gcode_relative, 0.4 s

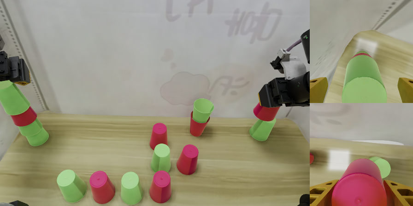R 277 -300 184, 51 2 -86, 4 -100 0, 47. L 305 402 231, 39 11 -92, 28 -96 0, 77. Camera -84 56 544, 70 -6 -71, -6 -100 2

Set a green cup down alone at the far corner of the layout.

T1 G91 G1 X-25.6 Y47.4 Z3.9 A0.0 B-0.2 C11.0 S36.1
T2 G91 G1 X-0.2 Y0.5 Z-5.9 A0.1 B-0.2 C0.0 S77.6
